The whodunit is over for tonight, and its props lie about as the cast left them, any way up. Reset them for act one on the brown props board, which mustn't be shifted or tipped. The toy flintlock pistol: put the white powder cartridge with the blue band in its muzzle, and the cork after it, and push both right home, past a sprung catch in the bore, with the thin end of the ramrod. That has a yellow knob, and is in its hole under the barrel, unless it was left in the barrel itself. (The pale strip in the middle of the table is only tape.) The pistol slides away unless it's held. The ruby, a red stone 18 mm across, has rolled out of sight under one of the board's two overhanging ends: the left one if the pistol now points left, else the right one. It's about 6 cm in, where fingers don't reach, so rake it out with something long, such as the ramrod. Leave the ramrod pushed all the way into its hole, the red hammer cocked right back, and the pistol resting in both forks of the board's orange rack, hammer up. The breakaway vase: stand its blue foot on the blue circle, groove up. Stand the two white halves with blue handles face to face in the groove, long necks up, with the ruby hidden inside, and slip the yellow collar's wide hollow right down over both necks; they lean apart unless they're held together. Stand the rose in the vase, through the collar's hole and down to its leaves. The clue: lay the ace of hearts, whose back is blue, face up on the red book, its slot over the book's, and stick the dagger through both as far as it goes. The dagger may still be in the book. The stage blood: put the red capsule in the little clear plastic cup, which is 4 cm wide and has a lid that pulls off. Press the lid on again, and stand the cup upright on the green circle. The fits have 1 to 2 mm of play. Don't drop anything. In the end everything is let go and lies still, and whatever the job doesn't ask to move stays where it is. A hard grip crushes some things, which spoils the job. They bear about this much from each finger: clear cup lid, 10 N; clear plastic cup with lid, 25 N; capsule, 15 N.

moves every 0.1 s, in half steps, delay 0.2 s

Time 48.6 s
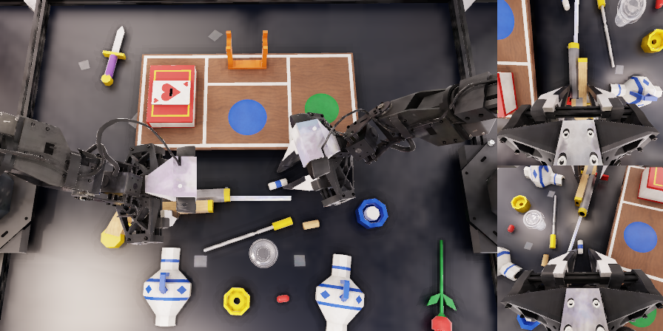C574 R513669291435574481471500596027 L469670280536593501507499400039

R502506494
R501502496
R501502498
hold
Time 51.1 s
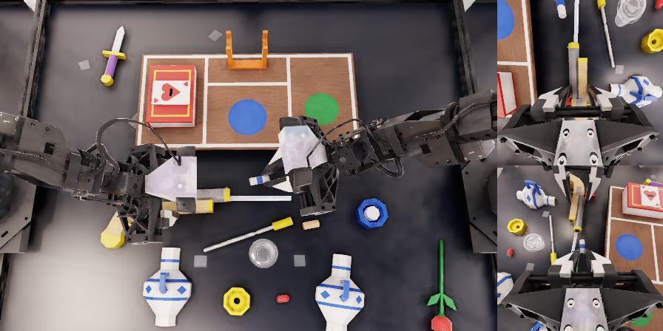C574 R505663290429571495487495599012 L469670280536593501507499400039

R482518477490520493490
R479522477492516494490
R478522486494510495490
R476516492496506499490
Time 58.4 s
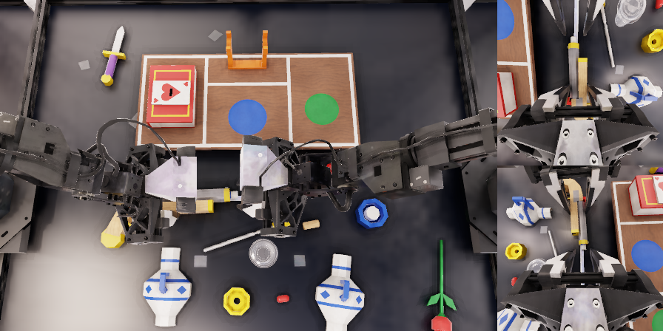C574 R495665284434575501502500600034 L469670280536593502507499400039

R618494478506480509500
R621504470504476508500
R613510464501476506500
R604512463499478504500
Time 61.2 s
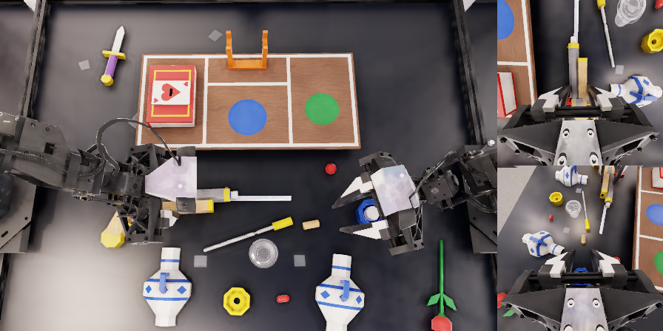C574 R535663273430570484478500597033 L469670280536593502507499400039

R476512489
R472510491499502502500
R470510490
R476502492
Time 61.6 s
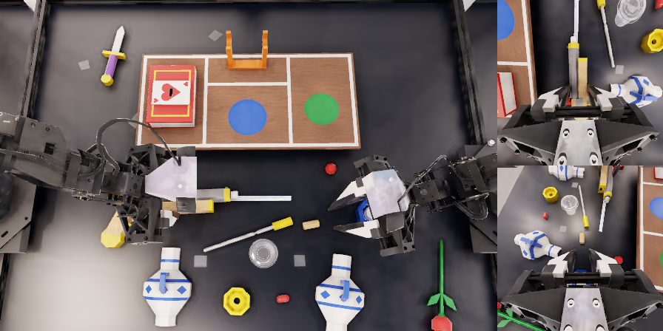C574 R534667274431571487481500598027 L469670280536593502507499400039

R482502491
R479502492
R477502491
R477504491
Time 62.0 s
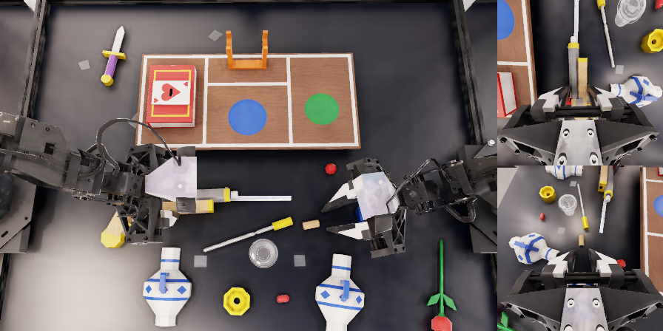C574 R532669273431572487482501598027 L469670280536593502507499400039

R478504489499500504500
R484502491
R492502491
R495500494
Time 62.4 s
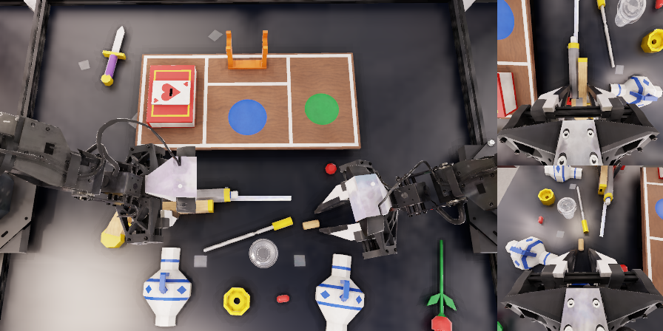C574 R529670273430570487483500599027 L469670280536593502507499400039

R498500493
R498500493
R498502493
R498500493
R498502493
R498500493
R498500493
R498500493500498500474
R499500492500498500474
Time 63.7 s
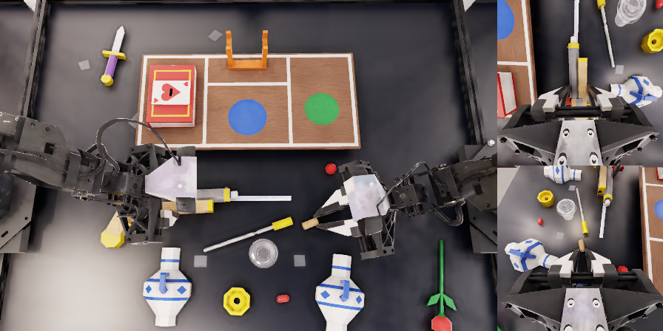C574 R528670273429570488483500599012 L469670280536593501507499400039

R498498493
R499500494
R501500496
R499500494
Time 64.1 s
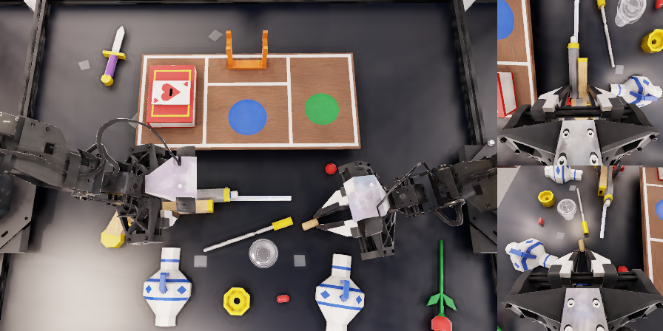C574 R528670273429570488483500599012 L469670280536593501507499400039

R499500494
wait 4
R499482502
R499464502
R457454525502518504490
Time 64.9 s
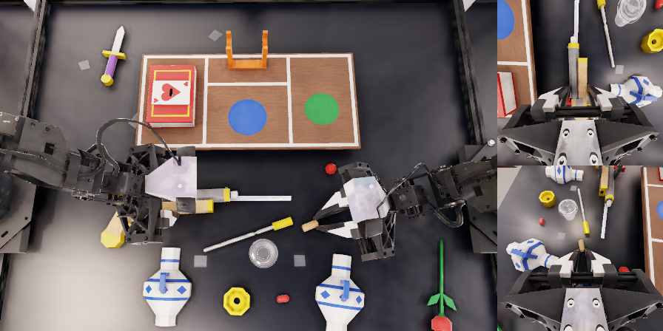C574 R528670272430570487482500598012 L469670280536593501507499400039

R417456548502534507490
R392472562500544507490
R389490567498548503490
R407504556496542502490
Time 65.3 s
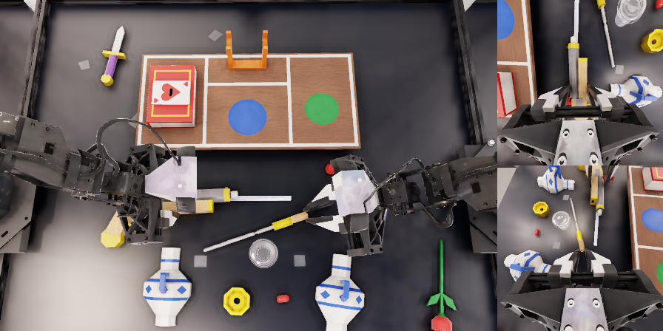C574 R521665276429570496492498600012 L469670280536593501507499400039

R425510544493534502490
R449514529493522502490
R460514520498512503490
R471502516499508504490
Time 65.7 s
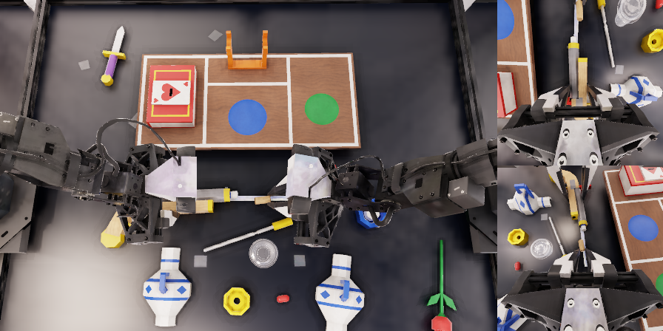C574 R507668283430571509512499599012 L469670280536593501507499400039

R474492515501506506490
R482488514
R488490513
R492490514
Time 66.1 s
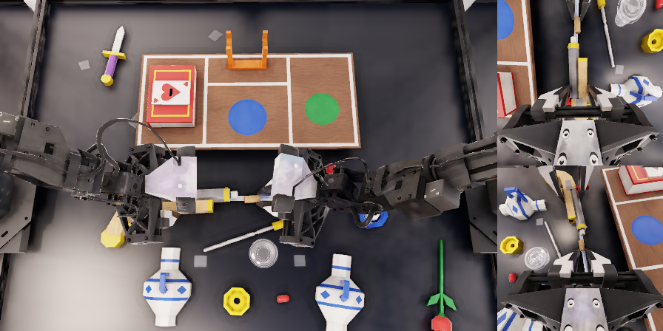C574 R503670283430571510515500599012 L469670280536593501507499400039

R493488512
R492490514
R492490514
R492488511
R494490508
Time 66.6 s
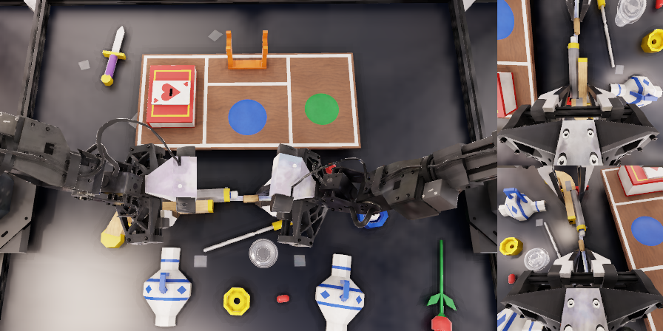C574 R503670284430571511515500599012 L469670280536593501507499400039

R495492504
R497494500
R497494500
R499494502
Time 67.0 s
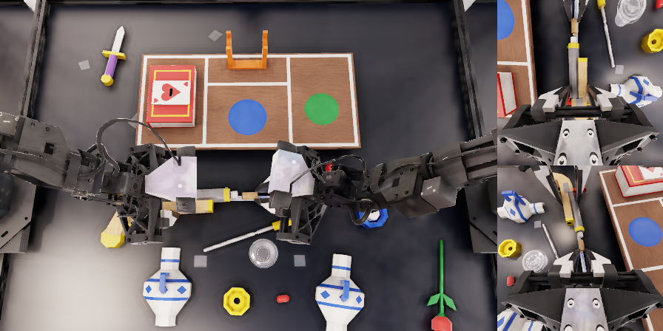C574 R502669285430570512516500599012 L469670280536593501507499400039

R499494502
R499494502
R498496499
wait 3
R494498501
R490498500
R487500501
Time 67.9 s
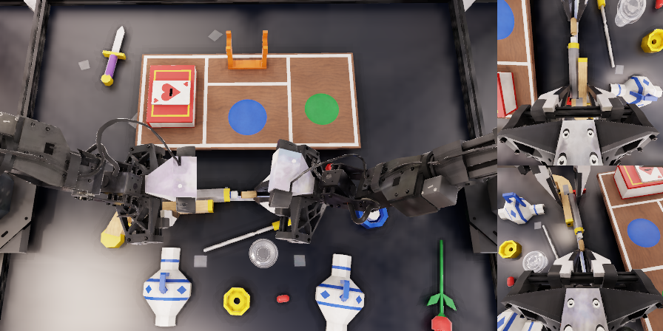C574 R502669285429570512516500599012 L469670280536593501507499400039

R486502499
R486506502
R487510501
R494514501
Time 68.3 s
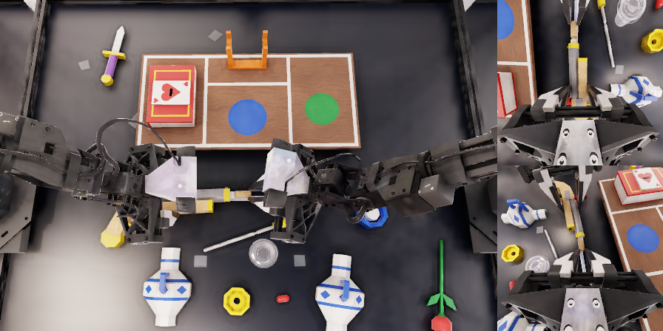C574 R499667285428569511516500599012 L469670280536593501507499400039

R500516500
R502514501
R503514500
R503514500
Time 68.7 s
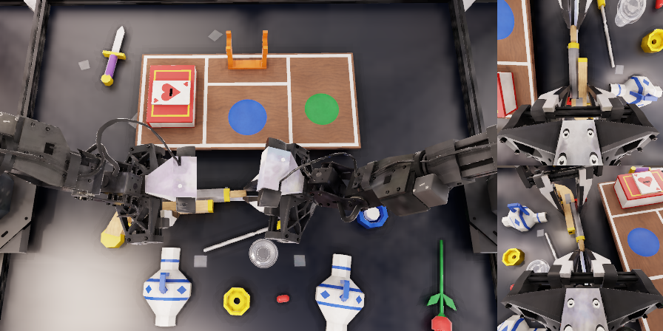C574 R497667285428568512516500599012 L469670280536593501507499400039

R503514500
R504512501
R503506500
R503504500
hold
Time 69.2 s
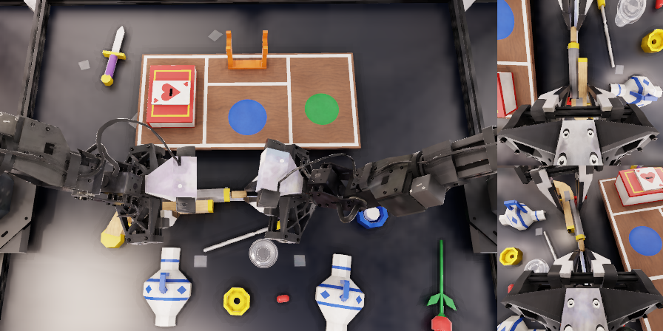C574 R498668285429569512516500599012 L469670280536593501507499400039

hold
R497502500
R493502502
R486500502
R484500501
R484498501
R484500501
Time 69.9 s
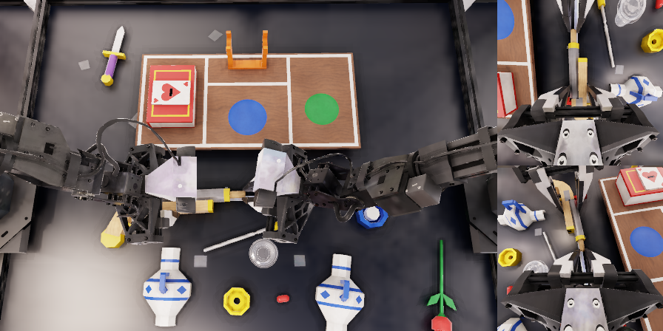C574 R496669285429570511516500599012 L469670280536593501507499400039

R484498501
R484498501
R490498500
R494498501
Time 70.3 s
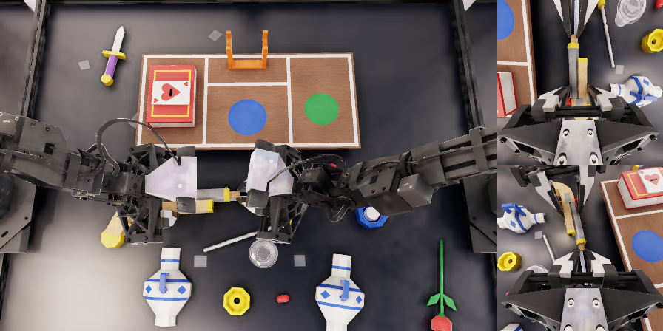C574 R494669285429570511516500599012 L469670280536593501507499400039

R496498499
R496498499
hold
hold
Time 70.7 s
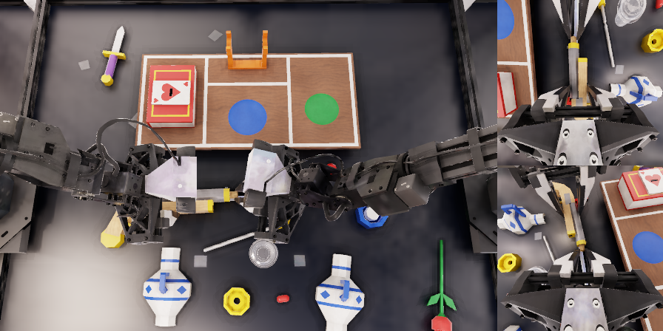C574 R493669285429570511516500599012 L469670280536593502507499400039

R496498499
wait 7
R499498502500500500523
R502498501500500500523
R500498500500500500519
hold
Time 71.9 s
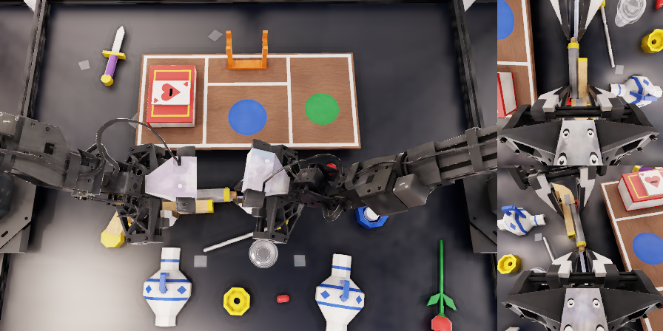C574 R493669285429570512516500599023 L469670280536593501507499400039

hold
hold
hold
hold
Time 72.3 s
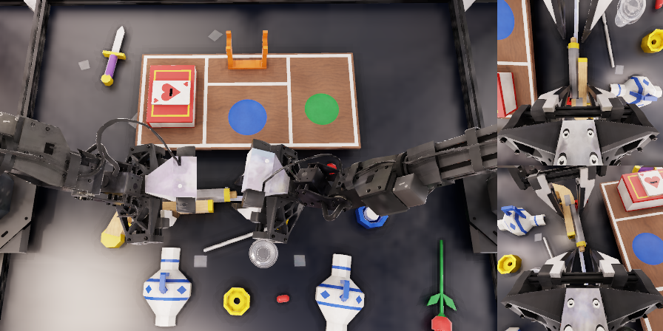C574 R493669285429570512516500599034 L469670280536593501507499400039

hold
R511488498
R521478495
R536452502503498502500
R544430508505496504500
R549446514511490506500
R552472521514486508500
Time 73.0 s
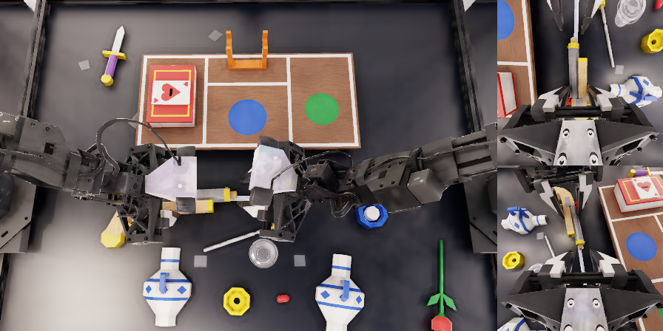C574 R496663286429569512515498599034 L469670280536593501507499400039

R552496514514482508500
R552504501511476508500
R554508480505468506500
R558512468501464506500
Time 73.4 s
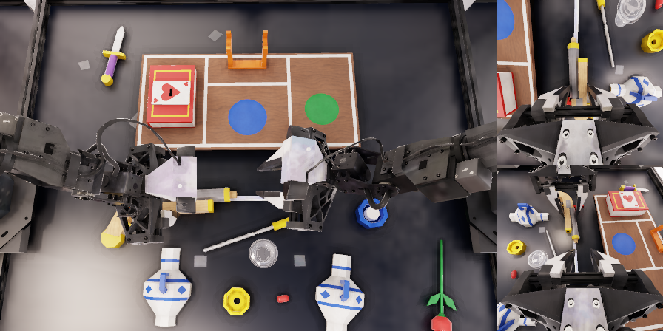C574 R504658288424564511508492599034 L469670280536593501507499400039

R562516459497464500500
R564518453494466498500
R563520452492470494500
R560520452490472493500
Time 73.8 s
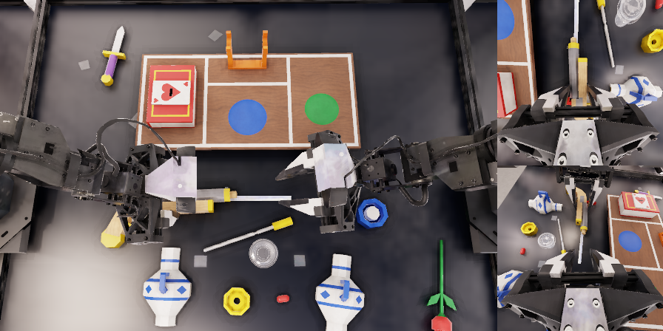C574 R512659283421562496489493599034 L469670280536593501507499400039

R552518464490478493500
R543518472493484492500
R527514483496492495500
R519510491498496496500
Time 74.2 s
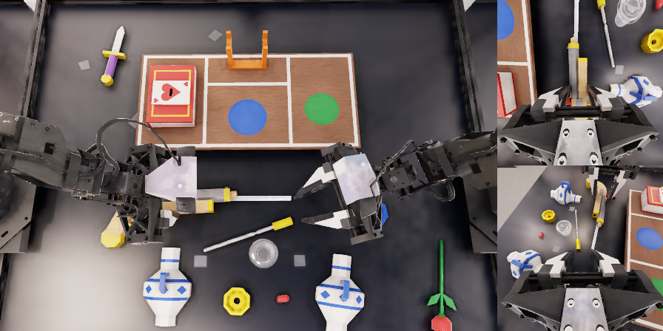C574 R520661276424563481474498597034 L469670280536593501507499400039

R514508495
R512510497
R512510497
R510510497
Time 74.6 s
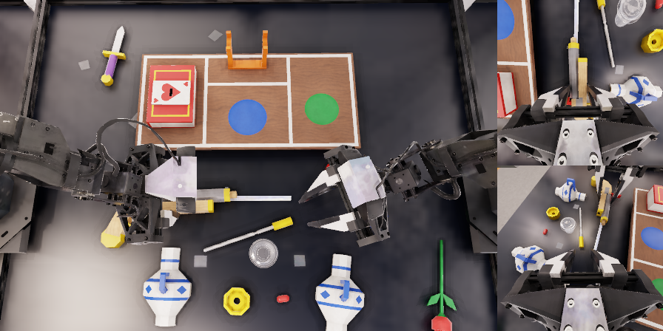C574 R522661275425563479471498596034 L469670280536593501507499400039

R508508499
R506506499
R504506498
R503504500
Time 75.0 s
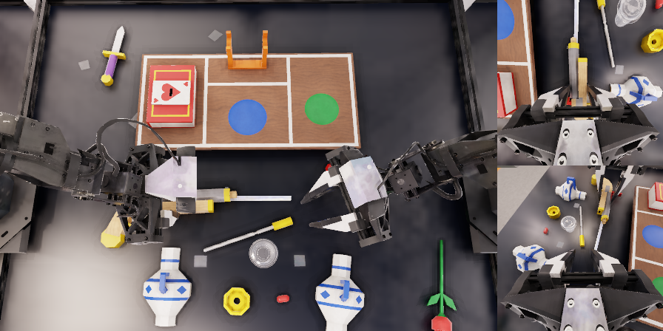C574 R523662275426564478472499596034 L469670280536593501507499400039

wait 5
R486512495500496500500
R473520493500494500500
R472514494
R469508495
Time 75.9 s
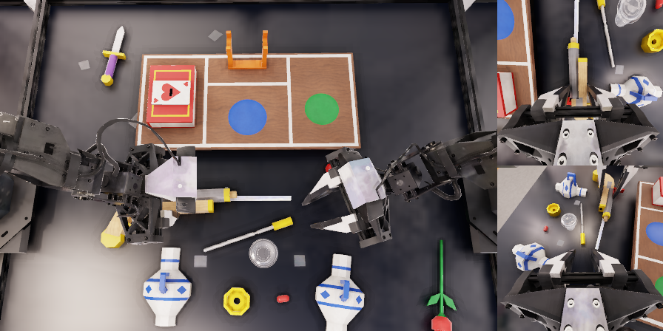C574 R523664274427565478471501596034 L469670280536593501507499400039

R470508493
R472508491500496503500
R477502491
R479500492
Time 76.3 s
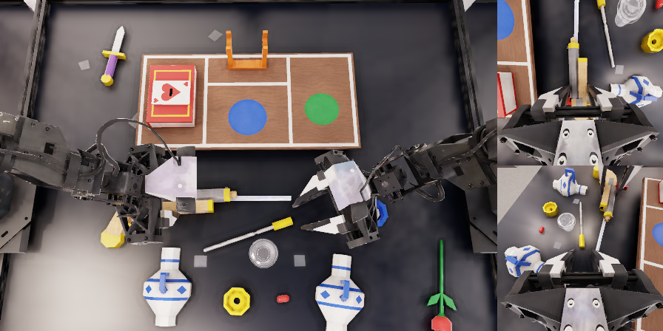C574 R519667274428565477471501596034 L469670280536593501507499400039

R480500490
R478502489
R477502488
R477502488
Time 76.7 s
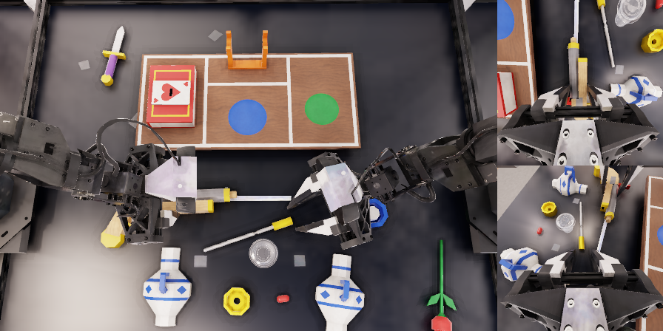C574 R517669274428565476470502595034 L469670280536593501507499400039

R480498490
R488496493
R492496494
R493496492
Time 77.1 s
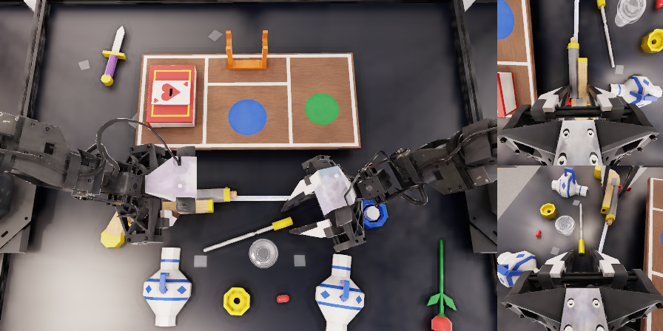C574 R515670273428565476470502595034 L469670280536593501507499400039

R493496492
R493496492
R494496495
R497498498
R497498498
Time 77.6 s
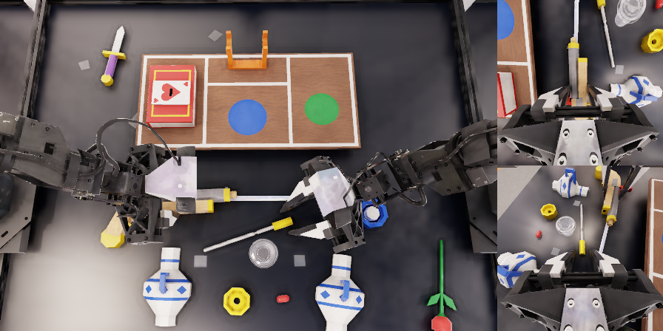C574 R515670272428565476469501595034 L469670280536593501507499400039

hold
hold
hold
hold
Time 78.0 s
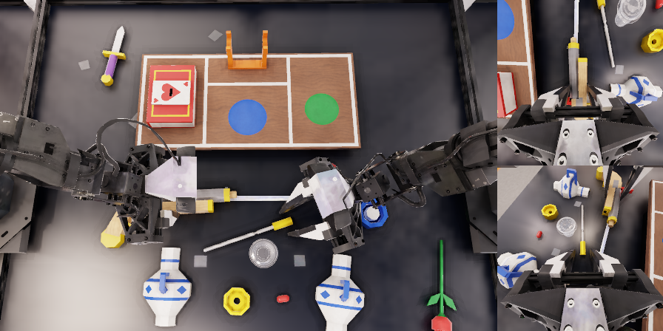C574 R514670272427564475468501595034 L469670280536593501507499400039

R500500503500500500466
R502500501500500500466
R500500503500500500479
R500500503500502500488
R500500500500500500488
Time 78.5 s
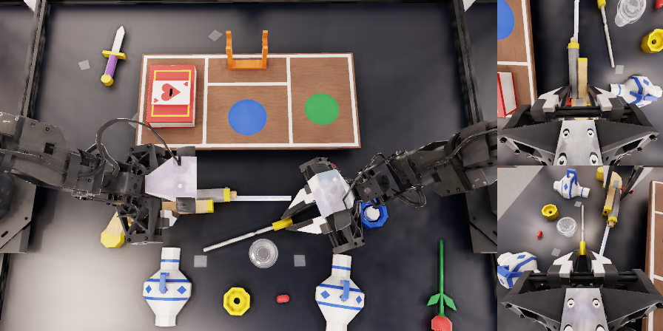C574 R514670272428564475468501595013 L469670280536593501507499400039

R502500501500500500488
hold
hold
hold
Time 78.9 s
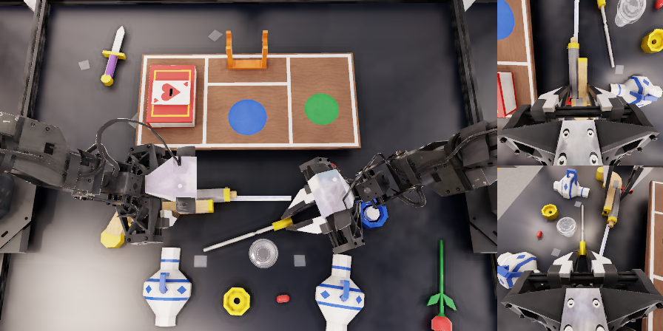C574 R514670272427564475468500595013 L469670280536593501507499400039

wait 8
R503484502
R504466505500502500490
R542466531499516502490
R578476555496528502490
R601494572496538502490
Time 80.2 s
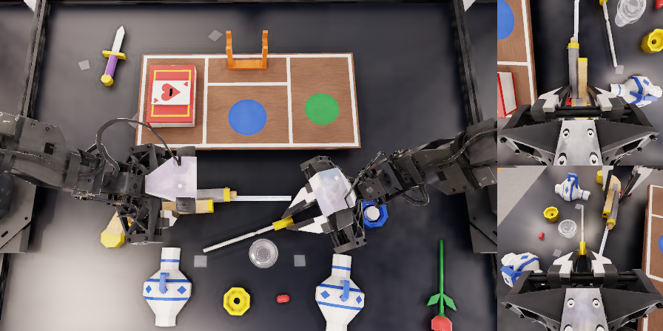C574 R515666272427564476469501595013 L469670280536593501507499400039

R605504573499540502490
R576514551502530501490
R548522536503522500490
R515520516500512500490
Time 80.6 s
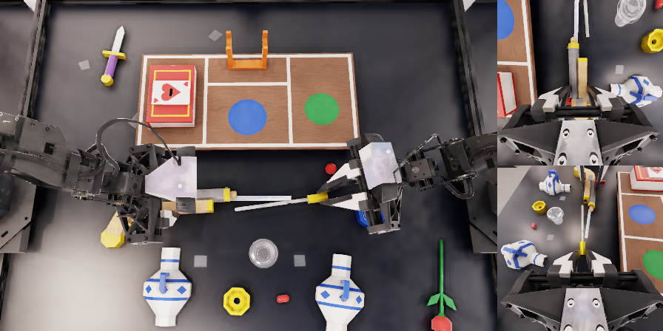C574 R531665284423563490488501599013 L469670280536593501507499400039

R498520506500506497490
R493514500
R488508499
R491506496
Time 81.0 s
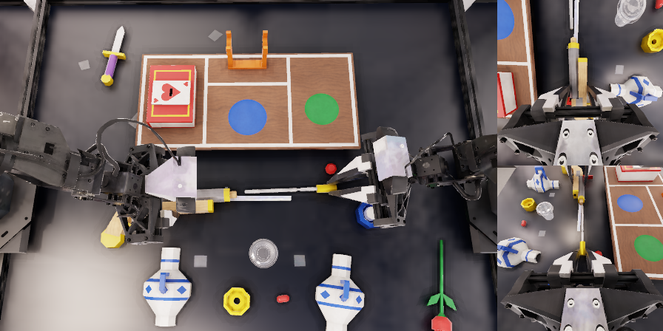C574 R534667287422562497497500600013 L469670280536593501507499400039

R496506495
R499506494
R499506494
R499506494
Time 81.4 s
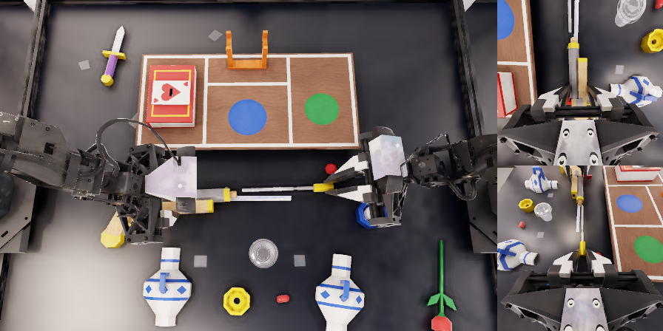C574 R533668288422562497497500600013 L469670280536593501507499400039

R499506494
R499502494
hold
hold
hold
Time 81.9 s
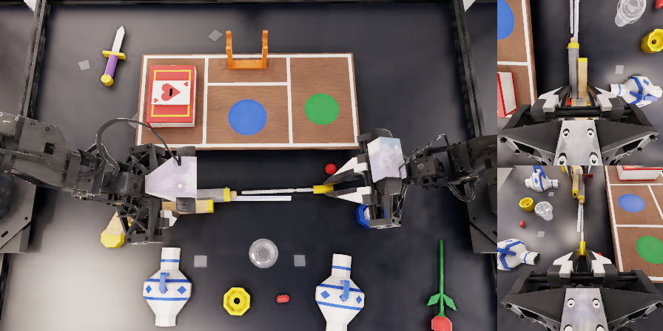C574 R532668287422563497496500600013 L469670280536593501507499400039

hold
R494500501
R488500499
R487500498
R488502496
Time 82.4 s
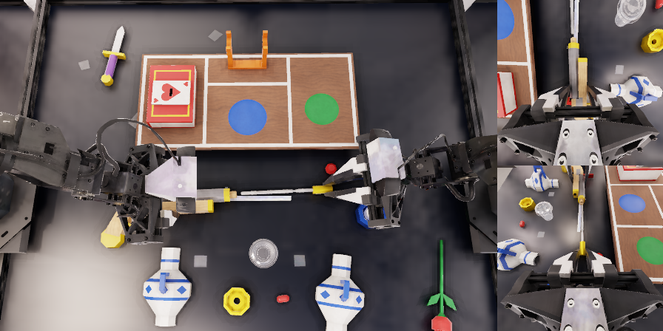C574 R532668287422563497496500600013 L469670280536593501507499400039

R487502498
R487500498
R485500497
R484498495
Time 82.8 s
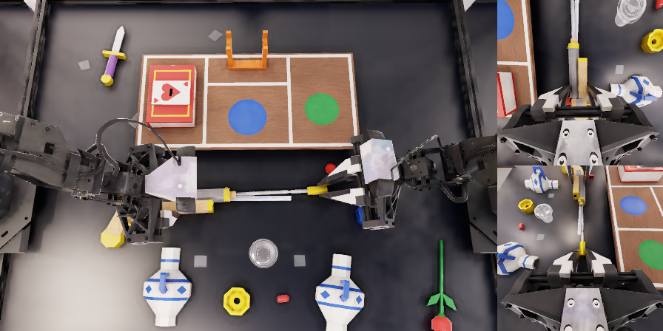C574 R530668287422563497496500600013 L469670280536593501507499400039

R487498498
R488498499
R488498499
R487500498
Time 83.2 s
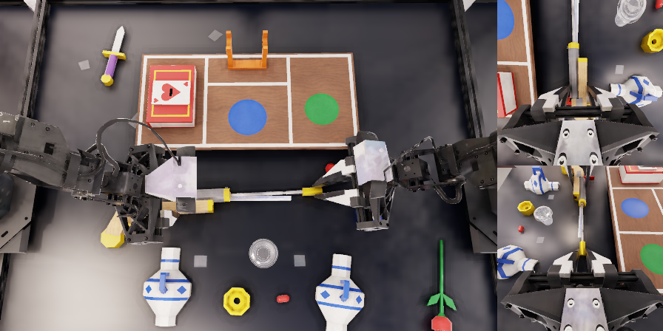C574 R527668286422563497496500600013 L469670280536593501507499400039

R484500498
R484498498
R484498498
R484498498
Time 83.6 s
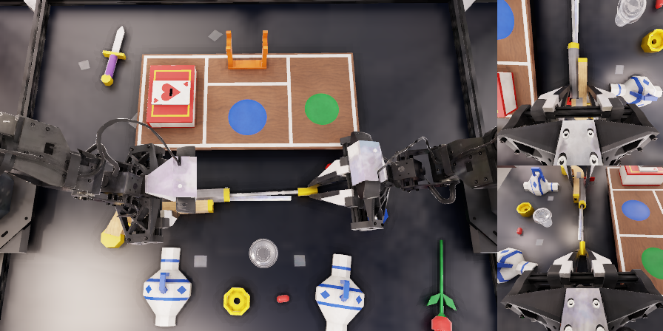C574 R525668286423563497496500600013 L469670280536593501507499400039

R485498497
R484498498
R484498498
R486498499
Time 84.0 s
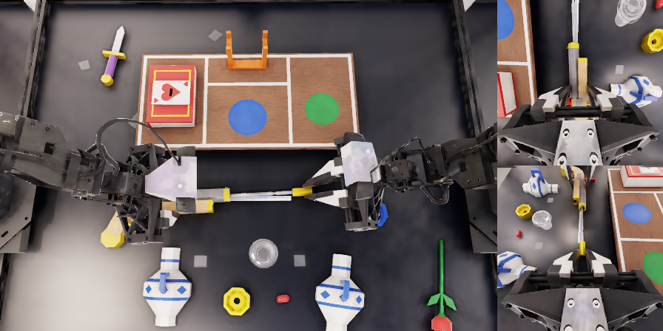C574 R523669286423563497496500600013 L469670280536593501507499400039

R484496498
R481498499
R482498497
R483496500
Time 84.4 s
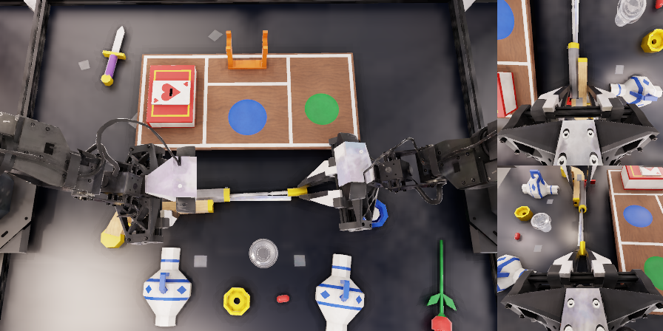C574 R521669286423563497495499600013 L469670280536593501507499400039

R481496499
R484498498
R483496500
R482496497
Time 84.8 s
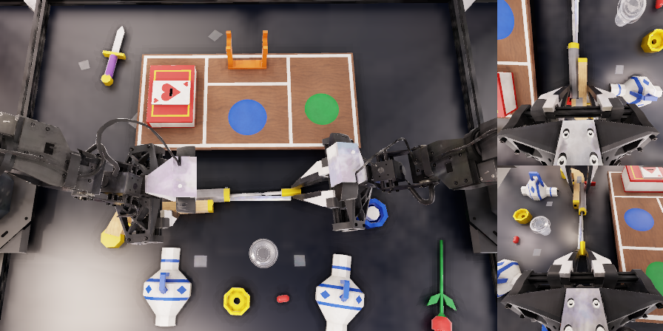C574 R518669286423563497495499600013 L469670280536593501507499400039

R484496498
R485496497
R485494497
R485496497
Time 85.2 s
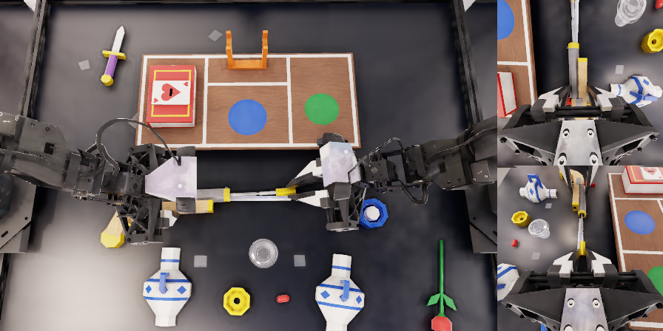C574 R516669286423563497496499600013 L469670280536593501507499400039

R485496497
R487496498
R487496498
R488494499
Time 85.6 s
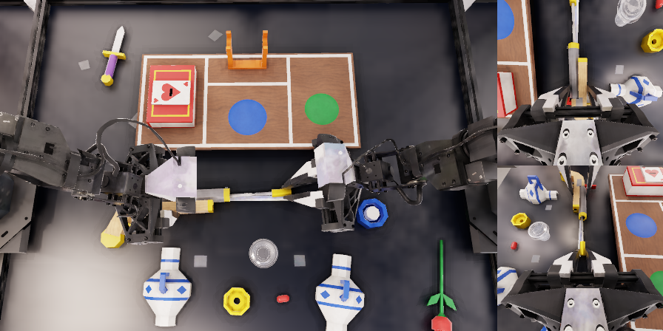C574 R514669286423564497495499600013 L469670280536593501507499400039

R488492499
R487490498
R487490498
R488490499
